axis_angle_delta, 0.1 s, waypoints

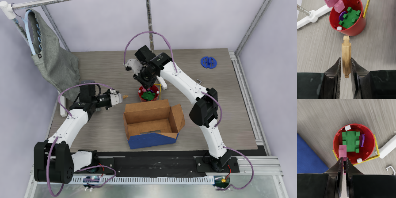R 361 42 168, 23 40 -89, 90 -44 4, 5. L 302 169 152, 43 -80 -41, -86 -23 -46, 14. Camera -175 17 950, 51 1 -86, -1 -100 -2

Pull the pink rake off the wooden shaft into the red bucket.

right position: -0.5 0.0 -3.1; rotation: -0.89 0.33 0.33 6.3; gripper: 0.0
left position: -0.3 -0.3 0.9; rotation: -0.27 0.02 -0.96 1.6; gripper: 0.0
